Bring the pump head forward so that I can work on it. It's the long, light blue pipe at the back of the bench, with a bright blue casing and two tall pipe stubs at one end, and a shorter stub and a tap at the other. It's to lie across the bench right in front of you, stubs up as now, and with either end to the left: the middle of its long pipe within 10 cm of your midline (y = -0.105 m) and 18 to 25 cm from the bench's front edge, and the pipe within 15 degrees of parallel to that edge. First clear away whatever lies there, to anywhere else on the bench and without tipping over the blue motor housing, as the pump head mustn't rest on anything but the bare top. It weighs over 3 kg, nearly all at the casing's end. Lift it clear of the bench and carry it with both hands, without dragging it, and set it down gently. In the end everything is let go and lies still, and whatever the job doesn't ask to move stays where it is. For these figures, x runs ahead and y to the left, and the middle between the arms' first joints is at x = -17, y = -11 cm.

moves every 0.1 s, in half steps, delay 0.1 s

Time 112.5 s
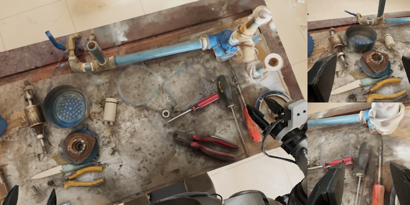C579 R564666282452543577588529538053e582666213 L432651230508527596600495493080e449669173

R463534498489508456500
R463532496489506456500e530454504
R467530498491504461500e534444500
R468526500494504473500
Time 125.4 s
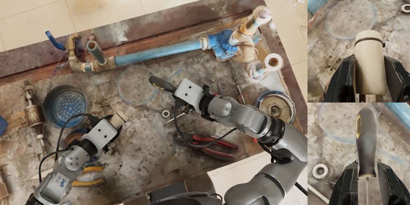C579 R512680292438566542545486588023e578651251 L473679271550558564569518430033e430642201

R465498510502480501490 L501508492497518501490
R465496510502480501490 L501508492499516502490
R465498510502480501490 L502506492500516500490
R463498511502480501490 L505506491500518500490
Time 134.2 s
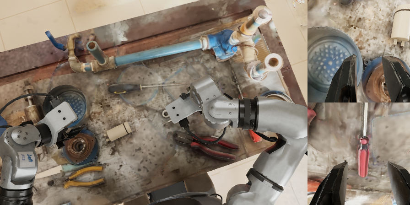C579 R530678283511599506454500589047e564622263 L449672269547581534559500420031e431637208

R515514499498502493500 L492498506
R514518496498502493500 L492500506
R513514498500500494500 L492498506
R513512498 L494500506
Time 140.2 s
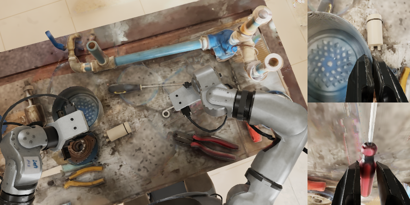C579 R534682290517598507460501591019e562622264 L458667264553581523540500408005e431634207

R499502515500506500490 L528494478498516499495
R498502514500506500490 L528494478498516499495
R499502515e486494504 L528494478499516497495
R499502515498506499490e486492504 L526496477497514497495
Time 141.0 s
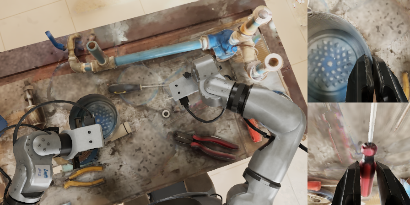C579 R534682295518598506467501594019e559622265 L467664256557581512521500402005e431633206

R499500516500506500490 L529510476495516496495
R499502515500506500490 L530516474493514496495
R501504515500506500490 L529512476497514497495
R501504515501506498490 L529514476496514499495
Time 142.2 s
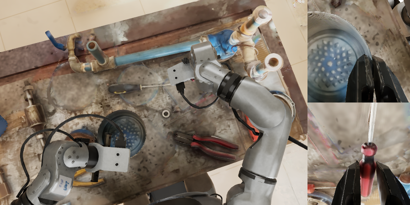C579 R534683303518598503478501598019e552624268 L482667245557582496491501400005e431632207

R501504517503508499490 L529514476494516498495
R503504518501508498490 L526516477494514498495
R503506516500506500490 L528516478494514498495
R501504515500506500490 L527516475494514498495
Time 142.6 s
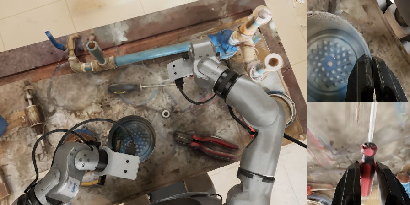C579 R534684305519598503482501598019e550625268 L486669241557582491482502402005e431633210

R502506513501506498490 L528518473494514498495
R500504513 L526518477494514498495
R503506511 L524518476494514500495
R504508508 L521520480494512500495
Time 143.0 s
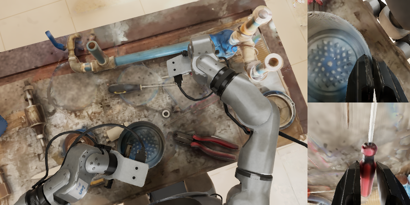C579 R533685307519598502485501599019e548626269 L490670238556581486474502404005e432634212

R503510505501502498490 L519520481496512501495
R501510504 L518520483496512501495
R500510506 L516520484496510501495
R502506507 L510516489496506501495
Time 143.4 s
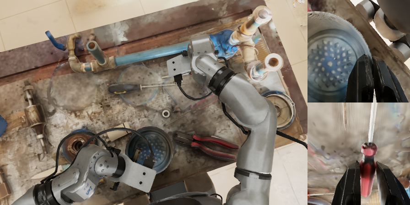C579 R534687307519598501486502599019e547628269 L494673235555581480465501406005e432635216

R500506506 L508518490496504501495
R501504504 L507520492494504500495
R501504504e492494499 L507520492494504500495e502500507
R501504504 L504518493e501498504
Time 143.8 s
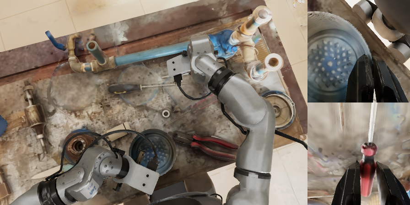C579 R534688308519598501486502599019e547629270 L496675234554581478462501408005e433636217

R505506504 L504518493
R504504506 L502518492494498498495
R503504505 L502518492
R503504505 L502516492
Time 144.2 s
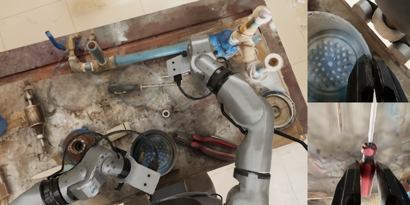C579 R533688308519598501486501599019e546628270 L496676234554581478462501408005e433636218

R503504505 L502516494
R504504506 L502516494
R504504506 L504518493496502501495
R504504506 L504518493
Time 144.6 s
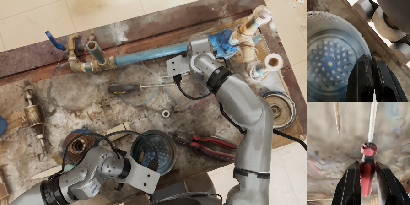C579 R533689308519598501486501599019e546629270 L496678234554581479462501407005e433637218

R503504505 L505518491
R503504503 L502518492
R503504503 L503516490
R503504503 L502516492
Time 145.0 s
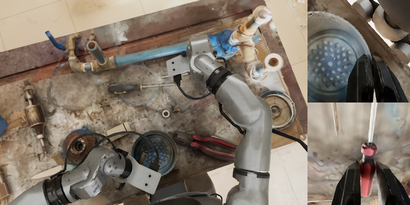C579 R533690309519598501486501599019e546629270 L497680234554581479462501408005e433638218

R503502503 L502514492
R503502503 L502510492
R503500505 L502508492
R503500505 L502508492
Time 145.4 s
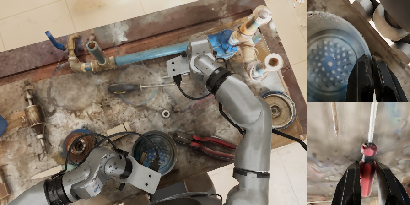C579 R534690308519598501486501599019e546630270 L497681233554582479462501408005e433638218

R503500503 L502508492
L502506494
L499504496
L499502496
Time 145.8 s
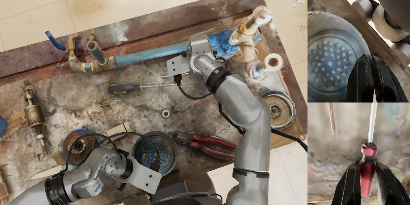C579 R534690309520598502486501599019e545630270 L497681233554581478461501408005e433639219

L499502496
L499502496
R500498500500500500526 L499502497497502501525
R500498500500500500526 L499502497497502501525
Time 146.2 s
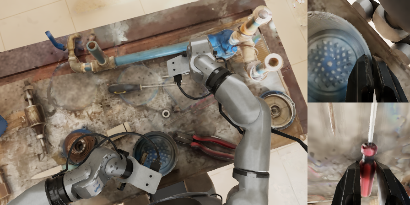C579 R534690309520598502486501599021e545630270 L497682233554581477461500408008e433639219

R500498500499500502521 L501498503501502498518
R500500500500500500505 L501498504
hold
hold
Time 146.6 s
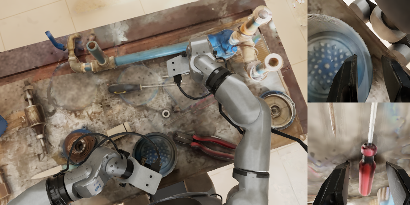C579 R534690309520598502486501599043e545630270 L497682232554580476460499408029e433639219

hold
R500478500 L496472507
R498456499 L494446513
R499454497501502503500 L497446516
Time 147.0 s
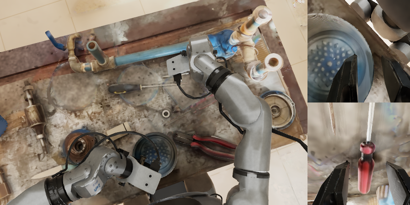C579 R533688309519598503486500599043e546629270 L497679233554581477460500408029e433638219

R503466497 L501466517
R503478497510508508500 L503482522496498499518
R502480501522510511500 L504486527498498499518
R499484497527514515521 L505488531498498499510
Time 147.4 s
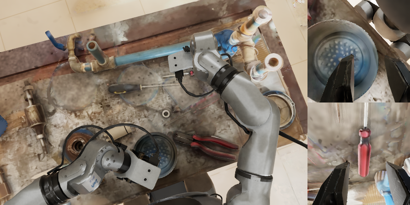C579 R534682309518598505487498599043e547624269 L496674236554581477460500408037e434635220

R492484498528512517521 L504488533
R492486498524510516512 L503492530
R492484499524510516500 L503492530
R494482500527510515500 L504494533
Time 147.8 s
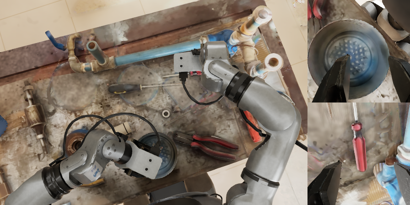C579 R535679310509597522499478598063e556621266 L497672242554580476461499408046e436635224

R494484500525510514500 L505494531
R496486499525510514500 L503496530
R496484501526510517500 L504498533
R498484499524510516500 L505498531
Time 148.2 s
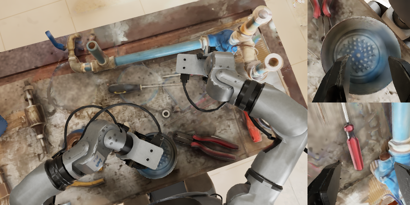C579 R535677310504594534507466594063e561621264 L498671246554580476461499408046e437636227

R492482499524510516500 L504498533
R494480500526510517500 L503498535
R497480501525510514500 L505498531
R497480501526510517500 L504498533e514486515
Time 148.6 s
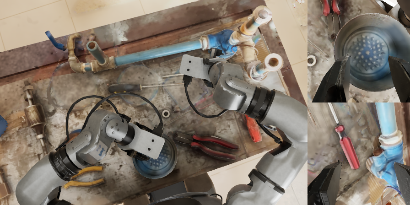C579 R536674310499588548518453587063e566622262 L498672251554580475461498408046e440636230

R497478503528510517500 L504498533e516484516
R497478501526510517500 L503498528
R493476502528508517500 L505498529
R497476501528510517500 L504496533
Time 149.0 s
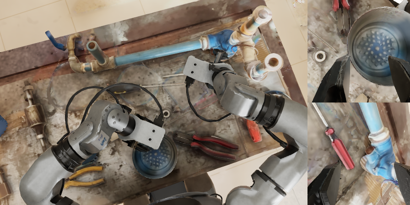C579 R537671310496578562529442576063e571624259 L499672257554581476461498408046e442635233

R497478501526510517500 L504496533
R495478503526510517500 L502496532
R497478503528510517500 L503496535
R499478502526510517500 L503496530e518486514
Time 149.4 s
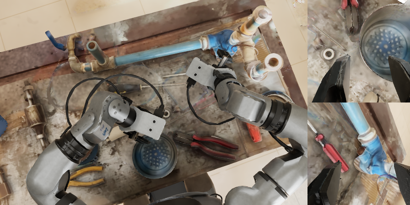C579 R538668311495567574539434564063e575626256 L499673262554580475461498408046e445636236

R497476501528510517500 L502496534506498500500e517482512
R499476502530512518500e516518488 L502494532506498500500
R500480500526510517500e514518490 L505496529
R499474502528510517500 L504494533505496497500
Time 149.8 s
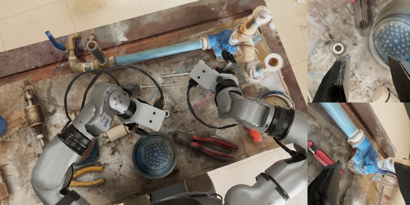C579 R540667311496555583549429550063e578627254 L499673267553581477462499408046e447634238

R498466506532510519500 L501496536509496499500
R503474503529512516500 L500496534508494501500
R504474501529512516500 L502496532510494501500
R504474501530512516500 L502496534513490500500
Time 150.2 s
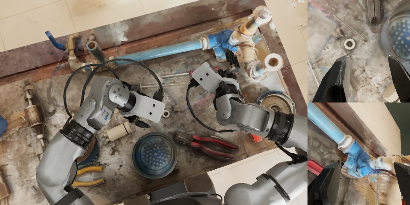C579 R540663312498541591559427534063e579630252 L499674272554582481465502406046e449635240

R504476501527510515500 L502494532513492500500e508484502
R503472503530510516500 L502494534517488499500e504482501
R503474503530510516500 L503496535517486499500
R502478501529510516500 L505496529515488499500
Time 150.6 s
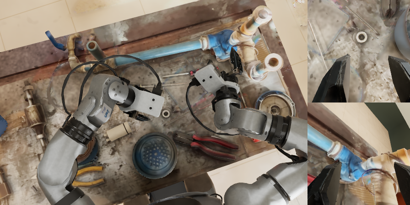C579 R542660312502526596567428518063e580632252 L498675278554584491471509405046e450633240

R502476501529510516500 L504494533515486499500
R504476499530512516500 L503494537519486500500
R504478499529510516500 L502492534518486502500
R507478498529510516500 L502494534518486502500
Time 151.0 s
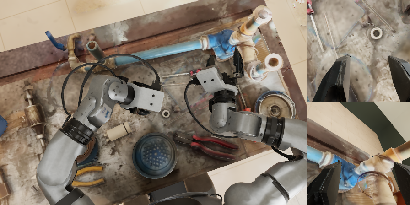C579 R542657312507511599574433502063e580635253 L498675283555584503479517404046e450633240

R509476499530512516500 L499494535518486502500
R507478498527512515500e497540501 L499492535517486499500
R506478500529512516500e496544501 L502492534517486499500
R511470499533514515500 L501494536519486500500
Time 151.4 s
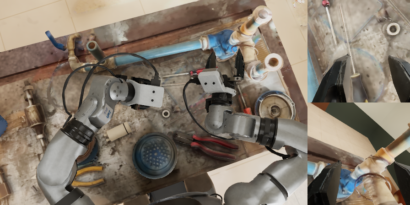C579 R544655312514498599579440488063e579641253 L497676289553583515487525404046e450633240

R510466501533512515500 L502494532518488502500
R511472499531512514500 L504494533518488502500
R511474497530512516500 L503494537518486502500
R509478497529512516500e489550494 L502496534517486499500
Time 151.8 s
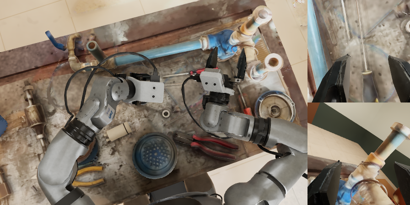C579 R545651313522483596582450472063e577647254 L497676294551582527495534406046e450634240

R513476498529514516500e487556489 L502494534517486499500
R515468499533516515500 L501494536519486500500
R515466499532514512500 L503492535518486502500
R514470496532512512500 L504492533518486502500
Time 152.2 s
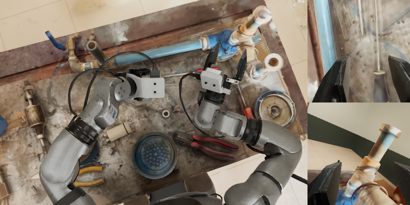C579 R546649313531472591584463460063e574655253 L496677300547579538503542409046e451635241

R516474497529512514500 L502492532516486501500
R514478496527512515500 L502492532517488499500
R514480496520510511500e481536487 L505490525513492500500
R512484495518508508500e479538487 L502488526513492500500
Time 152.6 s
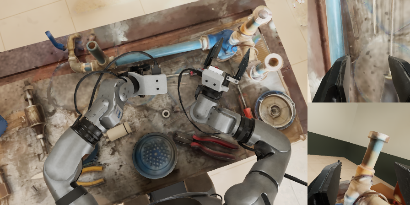C579 R547646314540462584583476450063e570661253 L496678304543577547509549413046e452636242

R514480496521510507500 L502488526515492501500
R514478496523510507500 L501488528515490501500
R511482497520508509500 L502488526515490501500
R510484495518506510500e476526490 L503488522513492500500
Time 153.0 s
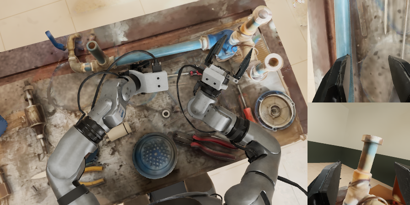C579 R549644314546456578581484444063e567665252 L496678307540574554513554417046e454637243

R509488497515504507500e477530486 L502488520511494499500
R511488497511504504500 L505490518509496499500
R513484500510504501500 L505490518508496501500
R509490499508502502500 L505490516508498501500
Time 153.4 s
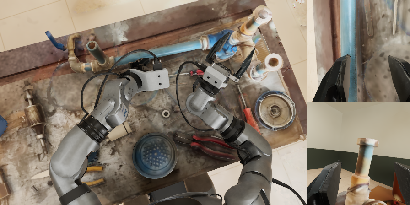C579 R550643314550454573580491440063e564669251 L496679309538572557515556419046e454638243

R506490500507502504500e482520490 L503490516508498501500
R504492499507502504500e477524486 L503490516508498501500
R507492498508502502500 L508490515506498500500
R511488497509502499500 L506490515506498500500
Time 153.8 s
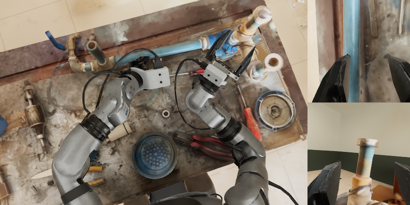C579 R551642316552453572579495439063e560671250 L496679312537571560517558420046e456639244

R507492498508502501500 L506492515506498500500
R507492498506502502500e484514491 L504492514508498501500
R507492498506502502500e482516490 L506492515508498501500
R507492498508500502500 L506490515508498501500
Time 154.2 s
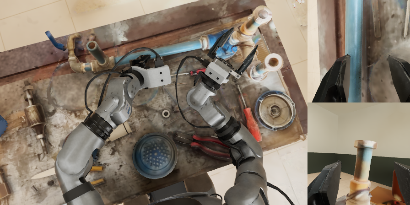C579 R552642316553452570578497438063e559672250 L496680313536570562518560422046e457640245

R509490499508502501500 L506492515506498500500
R503492497506500502500 L505490512506498500500
R499492496 L503488509
R498494493e494508494 L504488508
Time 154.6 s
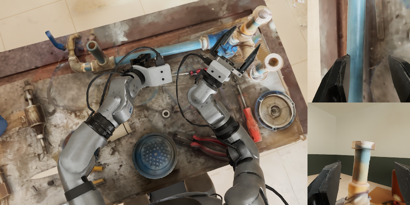C579 R553641317554451568578498437063e557673250 L497681314535569563519561423046e458640245

R498494493e494508494 L504488506
R498494493 L504488506
R500494494 L505488504
R499496496 L503488503
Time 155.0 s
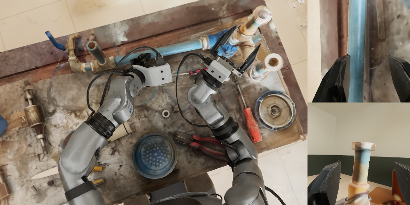C579 R553641317555451568578499437063e557673249 L497681315535569564519561423046e458640245

R499498496 L503490503
L503492503
L501496503
hold
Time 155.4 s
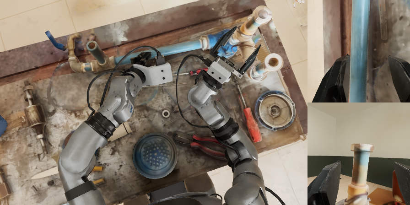C579 R553640316554450568578499437063e557674249 L497679315535568564519562424046e458640245

hold
hold
R505500512 L501506509
R510500522 L505512518
R513500532 L505516523
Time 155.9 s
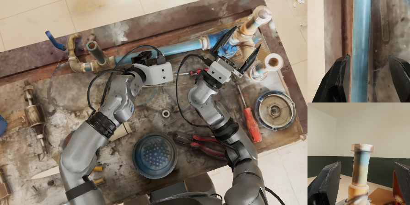C579 R553640317554450568578500437063e557673249 L498679316535568565519563424046e460640246

R517502533 L498522525
R519502533 L499524523
R521502532 L501526521
R521502532 L497526522
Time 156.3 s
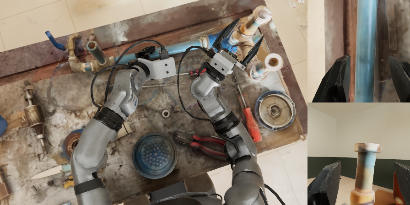C579 R555640322554449567578499437063e556672252 L500681320536567565519563425046e466643247

R524502531 L500526519
R519500525 L498524514
R519500519 L490520511
R516498516 L493518508
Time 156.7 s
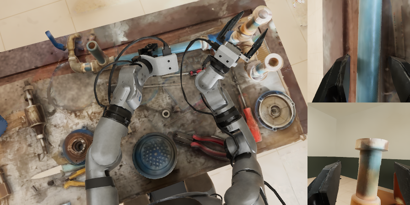C579 R558640326553449567578499437063e555670254 L502684324536567565519563425046e472645248

R511498512499500502460 L492514506499498502460
R506498506499500502460 L489512503499498502460
R505498504499500502460 L488510498497500503468
R500498506500498500460 L489508501499498504472
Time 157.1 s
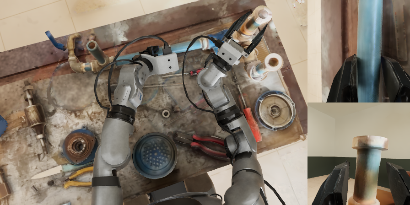C579 R560641327555449567577500437044e555669255 L502685325537567565519563424029e477646248

R500498506500498500460 L490508499499498504472
R500498506498498499460 L489508501499498504472
R500486506 L488496505
R500474506 L485486508
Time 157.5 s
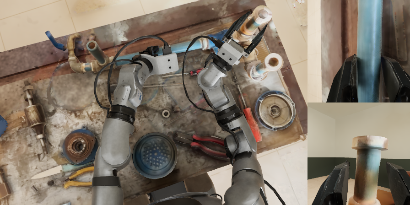C579 R560640328554449567578500437044e555669255 L502685325537567564519562424029e478646248

R501460504 L487474506
R501450503 L487464508
R503436499507500498490 L488452511
R501426496511502497490 L487442513506498502490
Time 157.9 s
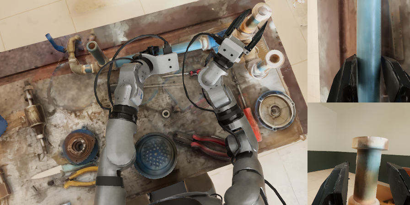C579 R560640329554455571578497438044e556668255 L502685324536570561518559421028e480645248

R502428492514502496490 L489444515510498501490
R504432489518502495490 L490450518513498500490e474478502
R506432487522502497490e499490508 L494452519515498499490e479482501
R506434487522502497490e498490508 L493452521517498499490
